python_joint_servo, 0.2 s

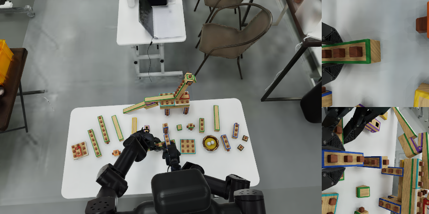R joints -21 -19 75 -73 -52 -6 -46, 444 -19 66, 80 10 -59, 13 -99 1, 32. L joints -35 8 -45 -43 159 -10 53, 453 33 18, 3 -50 -87, 100 9 -1, 32. Camera 7 38 1464, 45 -2 -89, -7 -100 -1
right.servo_j([-0.375, -0.335, 1.308, -1.275, -0.899, -0.106, -0.797])
right.gripper.move(0.032)
left.servo_j([-0.609, 0.146, -0.790, -0.755, 2.780, -0.175, 0.922])
left.gripper.move(0.032)

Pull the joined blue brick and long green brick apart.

right.servo_j([-0.389, -0.331, 1.292, -1.295, -0.953, -0.040, -0.814])
right.gripper.move(0.000)
left.servo_j([-0.599, 0.151, -0.790, -0.763, 2.779, -0.189, 0.920])
left.gripper.move(0.000)
